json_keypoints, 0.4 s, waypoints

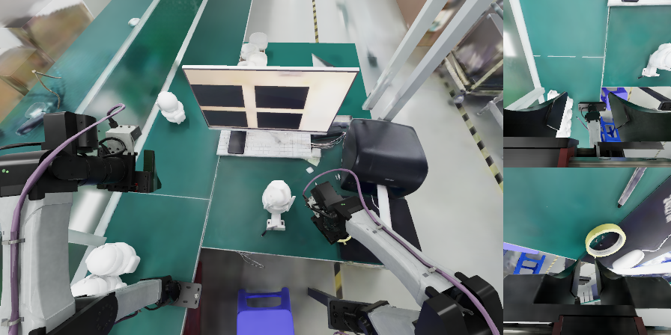R 231 -230 58, 6 -14 -99, 61 -78 15, 30. L 276 353 310, 46 -2 -89, 0 -100 2, 87. Camera 105 10 782, 45 9 -89, 10 -99 -5
{"right": {"points": [223.8, -212.5, 176.6, 216.2, -210.2, 54.3, 246.8, -249.1, 61.9]}, "left": {"points": [221.1, 354.3, 416.7, 276.3, 299.0, 311.1, 276.3, 406.0, 309.3]}}

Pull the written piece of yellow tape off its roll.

{"right": {"points": [227.5, -213.6, 150.6, 222.9, -208.7, 28.2, 253.3, -247.7, 35.8]}}
